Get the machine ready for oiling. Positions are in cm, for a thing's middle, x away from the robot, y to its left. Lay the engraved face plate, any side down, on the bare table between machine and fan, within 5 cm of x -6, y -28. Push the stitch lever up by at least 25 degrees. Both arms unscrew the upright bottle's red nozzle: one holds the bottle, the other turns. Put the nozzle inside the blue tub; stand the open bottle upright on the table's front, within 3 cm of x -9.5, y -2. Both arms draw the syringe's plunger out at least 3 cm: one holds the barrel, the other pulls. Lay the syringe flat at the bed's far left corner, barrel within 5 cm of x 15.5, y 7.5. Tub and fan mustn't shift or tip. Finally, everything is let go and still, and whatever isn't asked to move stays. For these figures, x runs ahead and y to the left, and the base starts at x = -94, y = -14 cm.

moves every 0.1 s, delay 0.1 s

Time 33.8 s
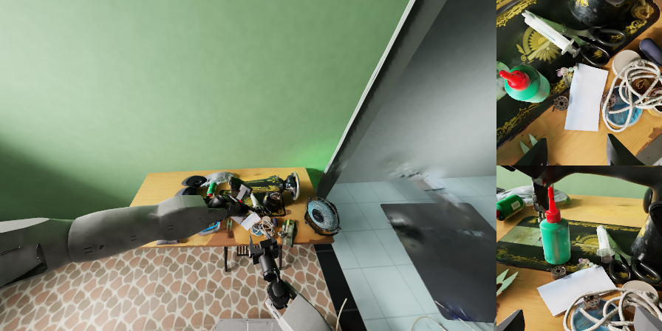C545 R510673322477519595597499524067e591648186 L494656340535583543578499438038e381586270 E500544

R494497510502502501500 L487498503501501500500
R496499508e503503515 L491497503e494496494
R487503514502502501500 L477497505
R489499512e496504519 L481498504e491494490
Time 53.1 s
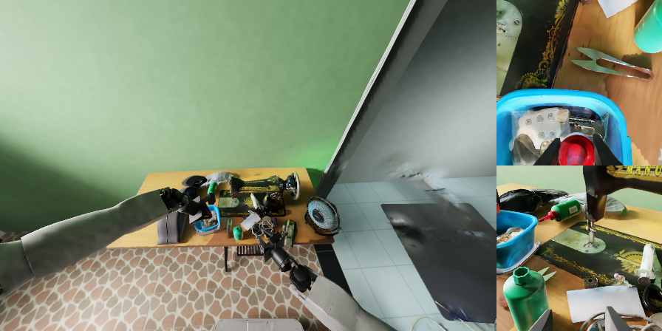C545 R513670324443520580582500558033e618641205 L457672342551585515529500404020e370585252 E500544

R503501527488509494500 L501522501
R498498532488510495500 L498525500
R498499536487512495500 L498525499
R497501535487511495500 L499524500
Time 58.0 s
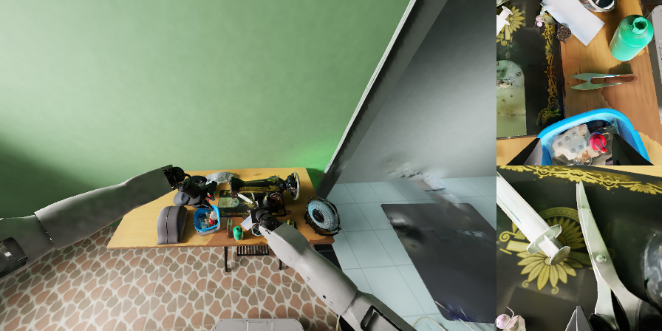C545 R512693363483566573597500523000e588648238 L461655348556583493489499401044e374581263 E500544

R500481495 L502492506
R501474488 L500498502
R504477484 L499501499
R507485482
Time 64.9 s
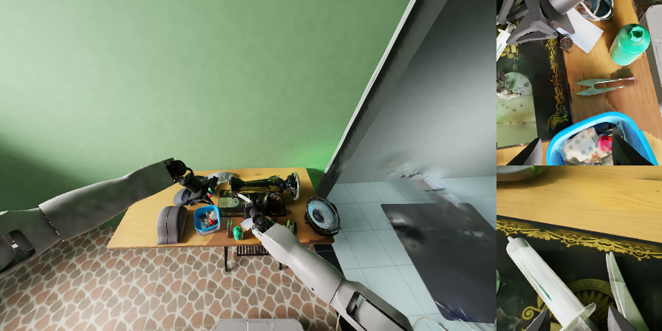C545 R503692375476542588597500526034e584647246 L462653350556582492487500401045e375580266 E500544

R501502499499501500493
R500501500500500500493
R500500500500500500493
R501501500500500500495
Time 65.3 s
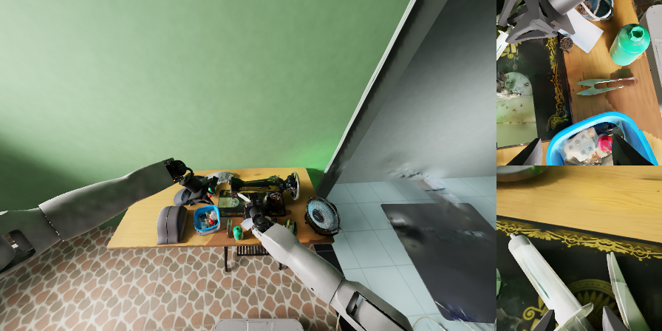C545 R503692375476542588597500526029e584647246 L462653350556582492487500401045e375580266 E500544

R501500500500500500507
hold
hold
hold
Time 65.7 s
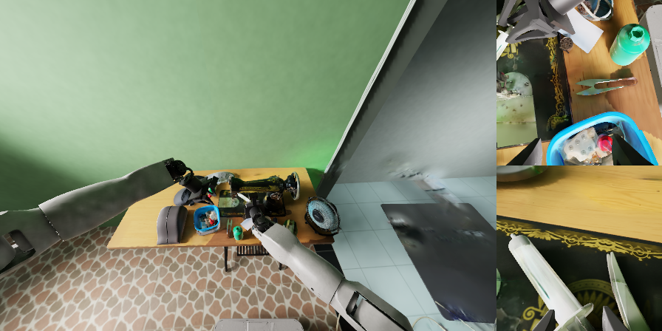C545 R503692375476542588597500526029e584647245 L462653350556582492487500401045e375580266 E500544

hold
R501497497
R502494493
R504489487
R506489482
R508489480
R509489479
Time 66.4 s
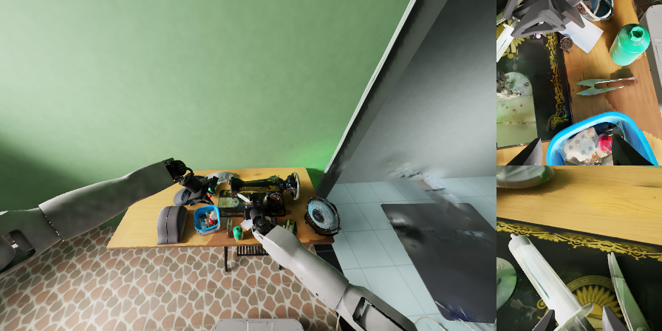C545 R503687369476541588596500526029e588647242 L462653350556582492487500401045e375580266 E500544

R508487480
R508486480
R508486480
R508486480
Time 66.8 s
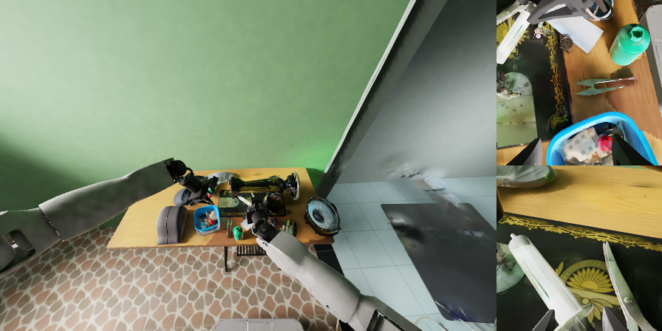C545 R505681362476541588596500527029e593647236 L462653350556582492487500401045e375580266 E500544

R505493487
R503499495
R502501499
hold
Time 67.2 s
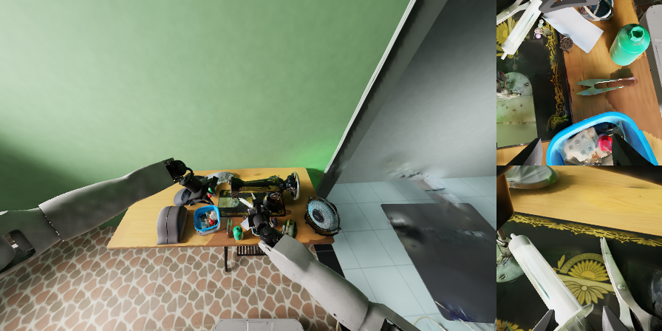C545 R506680359476541588596500527029e597647233 L462653350556582492487500401045e375580266 E500544

hold
R500494492500495500500
R498488483500490500500
R499484479500487499500 L506503497
R500486480500487499500 L513505495
R493487482500486499500 L517507493
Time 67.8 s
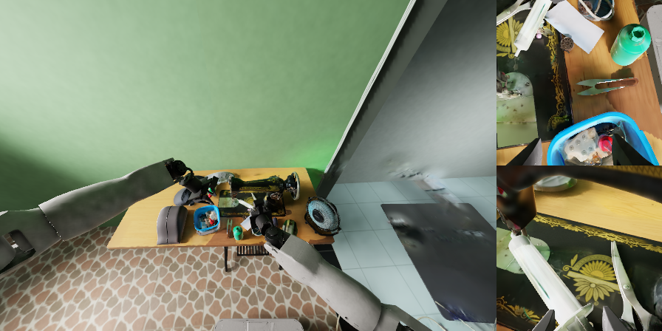C545 R506674352463542583591500541029e604645233 L463653350556582493487500401045e376580266 E500544

R489487486500486499500 L518509492
R485486492501485500500 L520508492
R484484497501484500500 L519508492
R492489501501491500500 L513505495
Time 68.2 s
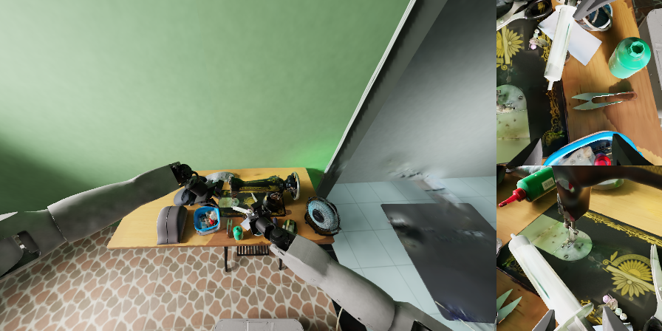C545 R499671347446542572580501560029e611641236 L469656348556582493487500401045e377582267 E500544

R493490502502492500500 L508505498
R488492498501491500500 L505506499
R487495496500490499500 L505507500
R493493502501494500500 L504506499
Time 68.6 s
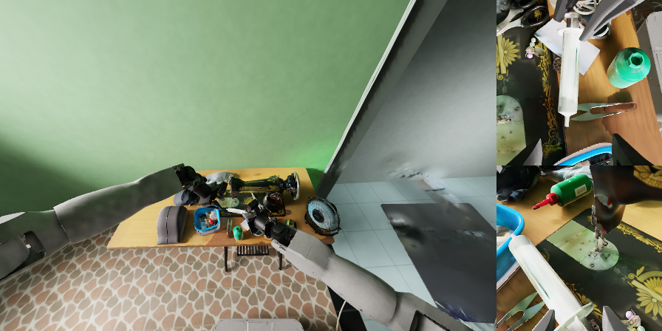C545 R494668345436542565571501570029e613639241 L472658347557582492487500401045e378583268 E500544

R498496503501497500500 L504506499
R502499502 L505507500
L505507500
L505507499
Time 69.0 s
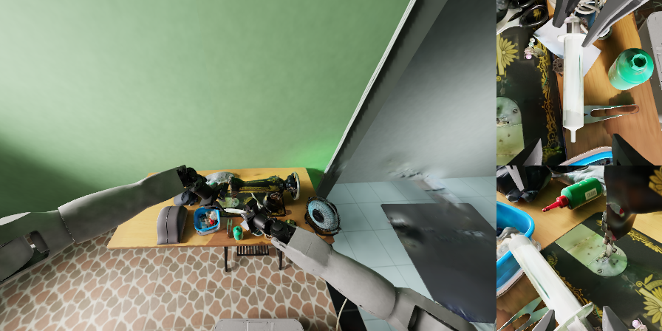C545 R494668345436542564571500571029e614638242 L473659347557582492487500401045e379584268 E500544

L505507499
L504506500
L503505500
L503502500
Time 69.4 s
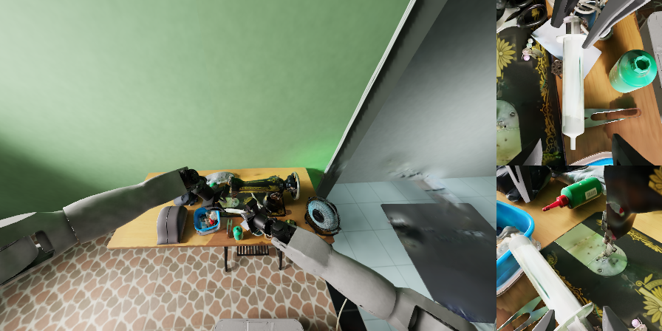C545 R495668345436542564570500571029e614638242 L474661347557582492487500401045e379585269 E500544

L501502500
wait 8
L508506501
L513512501501499501500
L516514499
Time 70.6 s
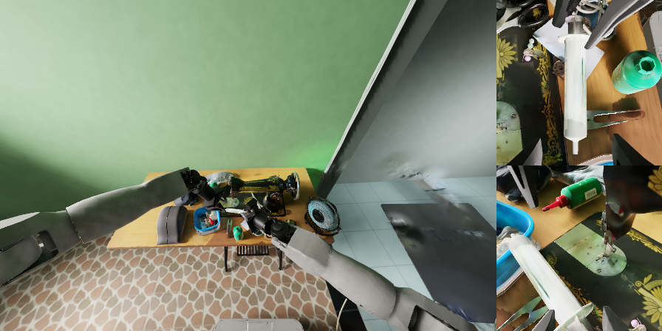C545 R495668346436542564570500571029e614638242 L476664348556583494488501401045e381586269 E500544

L512509497
L508506499
L505506500
L504507500
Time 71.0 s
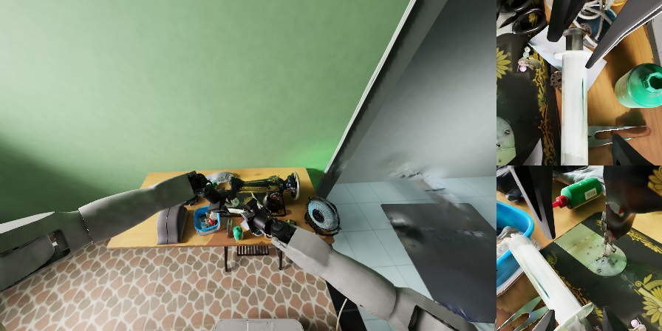C545 R495668346436542564570500571029e614638242 L480667347556583494487501401045e383589271 E500544

L505506499
L505506499
L505506500
L503505500
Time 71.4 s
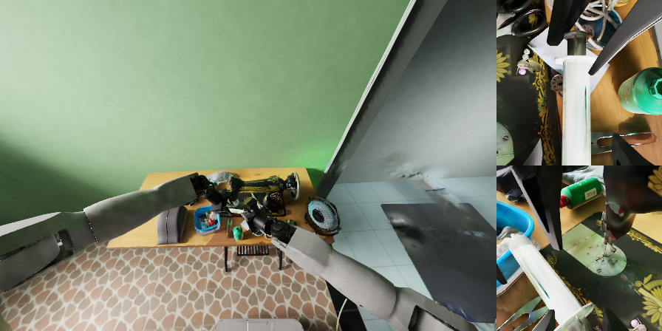C545 R495668346436542564570500571029e614638242 L482669347556583494487501401045e384590272 E500544

L502504499
L502503499
L501502500500500500460
L500501500500500500460
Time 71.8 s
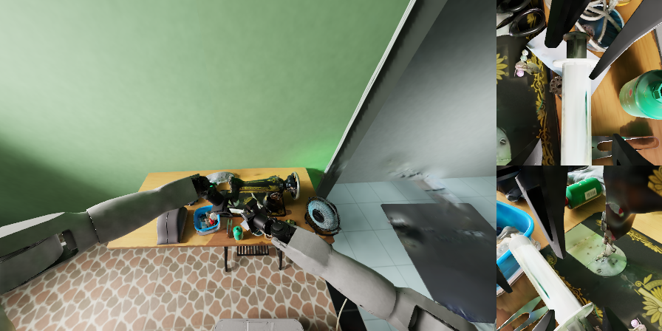C545 R495668346436542564570500571029e614638242 L482671347556583494488501401031e385590272 E500544

L500500500500500500470
L500500500500500500484
L500500500500500500484
L500500500500500500484
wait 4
R500500500500500500515
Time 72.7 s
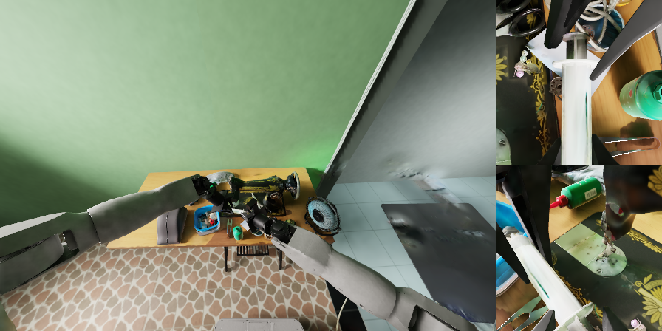C545 R495668346436542564570500571029e614638242 L482671347556583493487501401018e385591272 E500544

R500500500500500500515
R500500500500500500510
hold
hold
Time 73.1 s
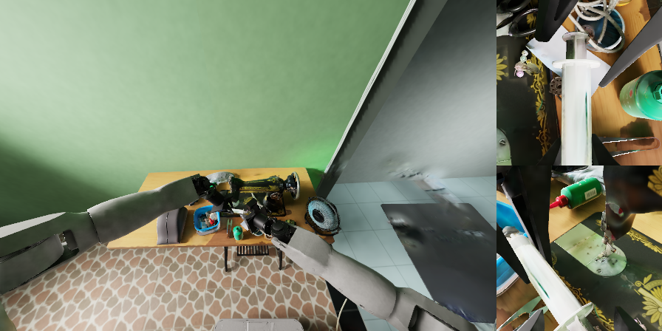C545 R495668346436542564570500571043e615637243 L482671347556583494487501401018e385591272 E500544

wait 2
R503499497500494500500
R506497495500488500500
R511496500500485497500
R512497503499484494500
R511496506499485493500
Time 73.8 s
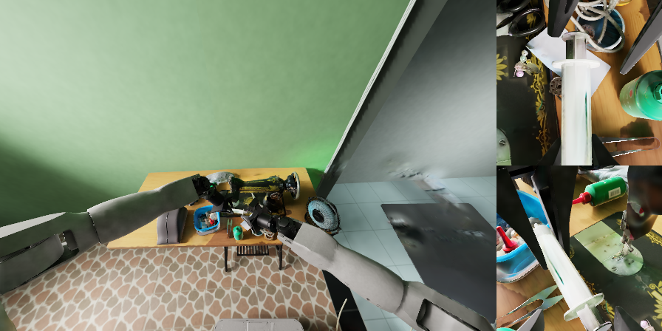C545 R496667343425545548554500584043e620633248 L482671347556583494487501401018e385591272 E500544

R509496506498484493500
R508498504498484493500
R510498505498484492500
R510497506499484493500
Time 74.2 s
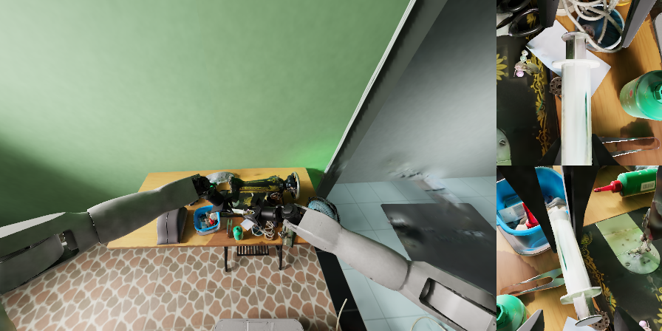C545 R499666343420553527532500595043e624625258 L482671347556583494487501401018e385591272 E500544

R509496507499484493500
R506497507500491496500
R502497506
hold
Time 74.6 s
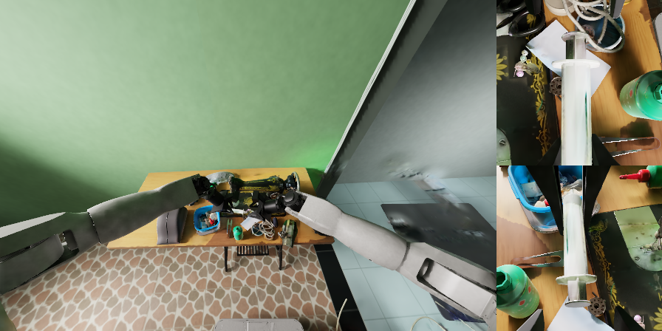C545 R501664345420558516518499598043e625620265 L482671347556583494487501401018e385591272 E500544

R499503497
R500502498
R500502498
R500502498
hold
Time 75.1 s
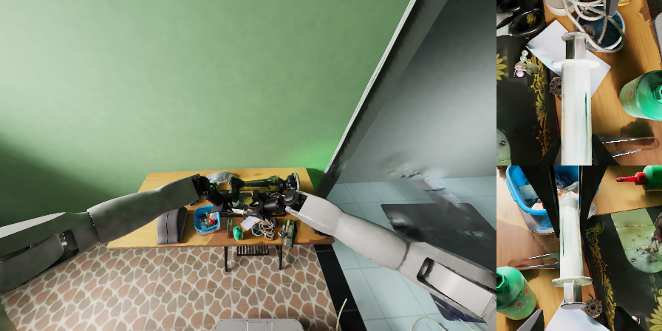C545 R501665345420558515518499598043e625619265 L482671347556583494487501401018e385591272 E500544

hold
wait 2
R496504500500500500491
R491507500500500500491
R490508501500500500495
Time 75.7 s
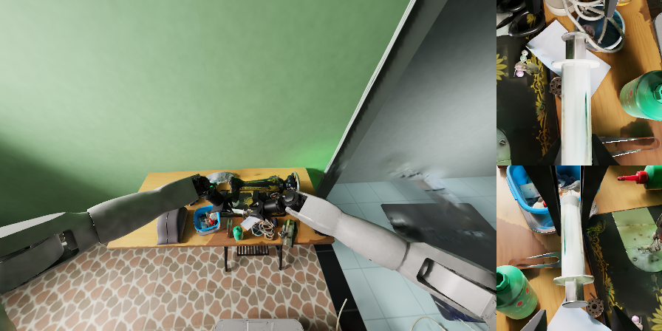C545 R501667345421559516519499598033e625620265 L482671347556583494487501401018e385591272 E500544

R488506499
R490503499
R493502500
R496501500500500500466
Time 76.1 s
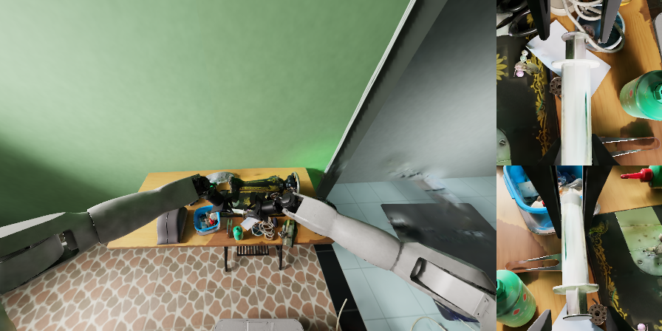C545 R498669345420559515518499598026e623621266 L482671347556583494487501401018e385591272 E500544

R497500500500500500467
R497499500500500500481
R497499500500500500485
R497499500500500500485
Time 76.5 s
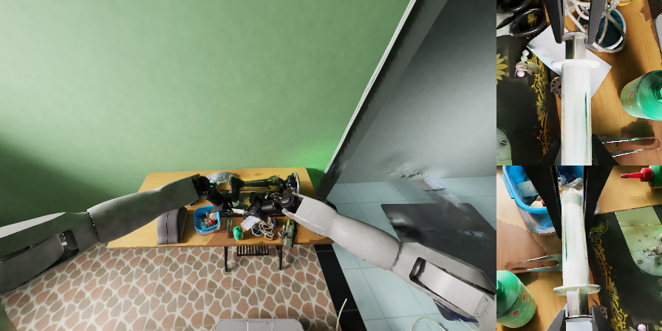C545 R498669345420559515518499598016e623621265 L482671347556583494488501401018e385591272 E500544

R497499500500500500485
R503499500
R508499499
R516500498
R521501496
R523503497
R517503497
R513503497
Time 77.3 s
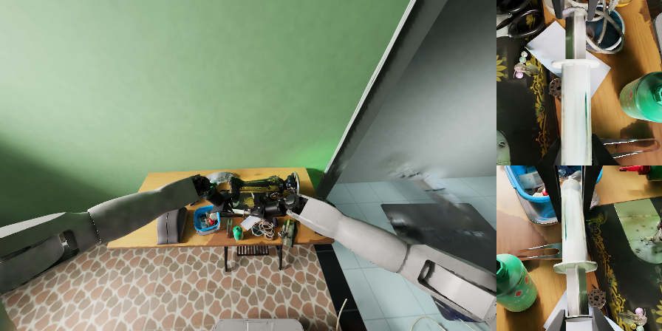C545 R504669344420558515518499598016e627620264 L483671346556583494487501401018e385591272 E500544

R513502497
R514503497
R514503497
R514503497
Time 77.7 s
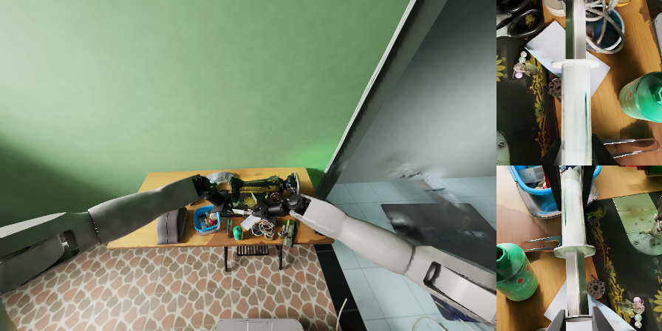C545 R506669343420558516518499598016e629619262 L483671346556583494487501401018e385591272 E500544

R513503497
R512503498
R509503498
R507502498
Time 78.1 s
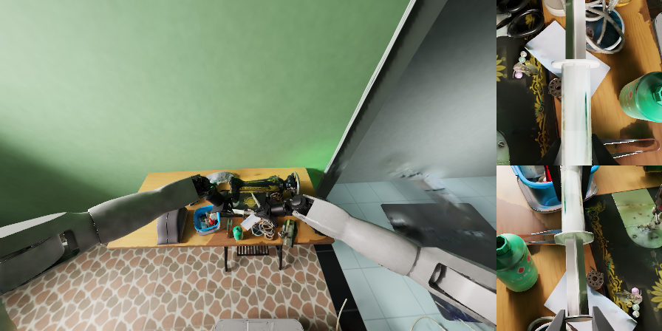C545 R509669343420558515518499598016e630618262 L483671346556583493487501401018e385591272 E500544

R506502498
R506502499
R505502499
R505502499
R505502499
R503502499
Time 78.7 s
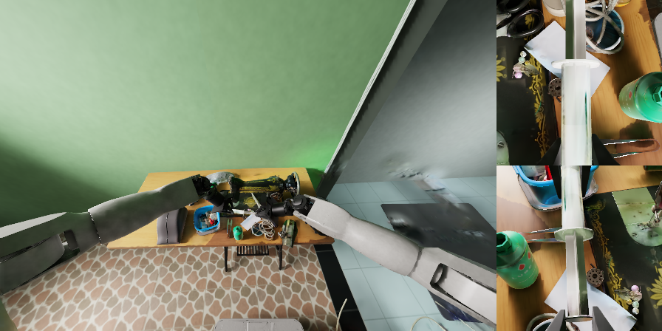C545 R510669343420558515518499598016e631618261 L483671346556583493487501401018e385591272 E500544

hold
hold
hold
R500500500500500500525
R500500500500500500525
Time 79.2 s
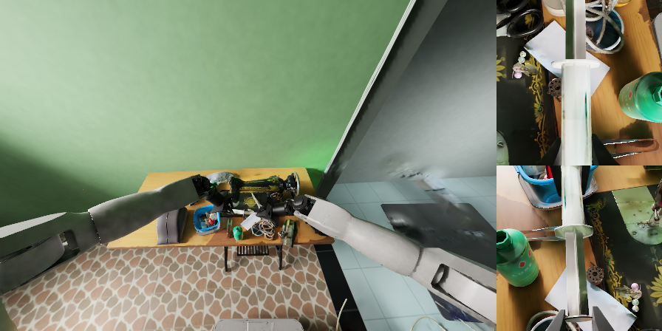C545 R510669343420558515518499598018e631618261 L483671346556583493487500401018e385591272 E500544

R500500500500500500521
hold
hold
hold
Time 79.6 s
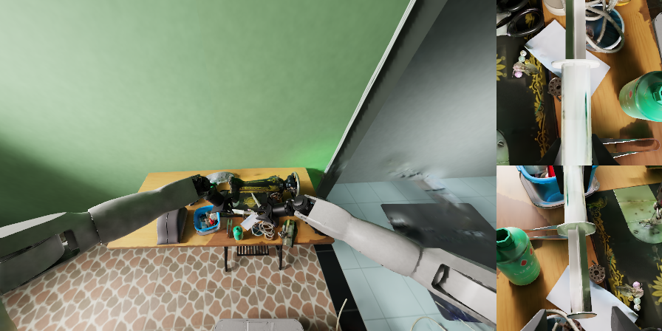C545 R510670342420559515518499598039e632617261 L483671346556583493487500401018e384590272 E500544

hold
R507493499 L486499503
R514487498 L470499506
R516487498 L467500507
R516488499500502500500 L463501510500497501490
R512489496 L465499511
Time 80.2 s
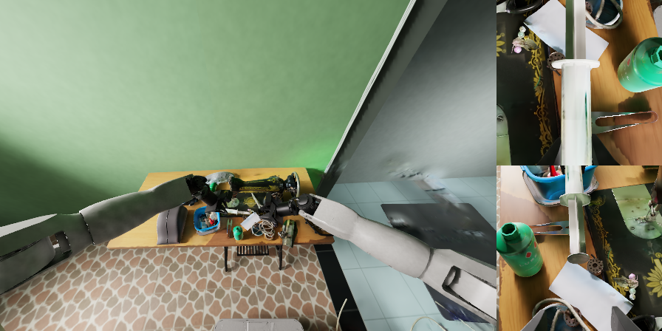C545 R516665341421559515518499598039e636615259 L470672348555583493488500401018e382589269 E500544

R511488494500501500500 L463498512500498500490
R510490494500503499500 L463496514
R508490494500505499500 L461496514500497500490
R506491492499505500500 L461497515
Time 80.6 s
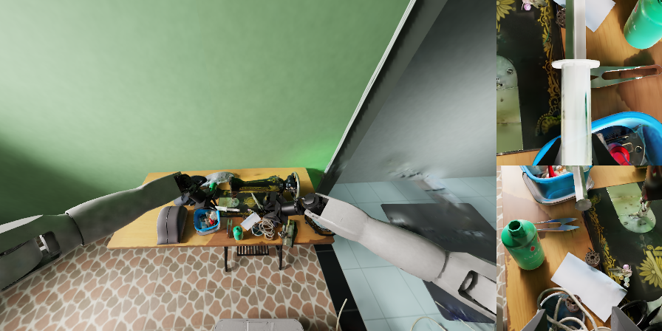C545 R519661340422559519523499597039e640613256 L458672352555583494490500401018e379587267 E500544

R503495492 L474497510
R505495493499503500500 L477498512500498499490
R506492493500505499500 L474497516
R506490492500505499500 L469498520500497499490
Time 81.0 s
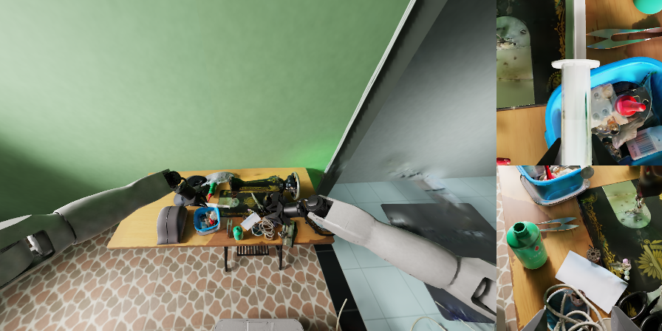C545 R521658337424560524529499596039e643612253 L445672358556583495492499400018e379586267 E500544

R506491490499505500500 L476498528500496500490
R506491491499505500500 L486498533500497499490
R506492491500504499500 L494498533501498499490
R506492492500504499500 L501498535
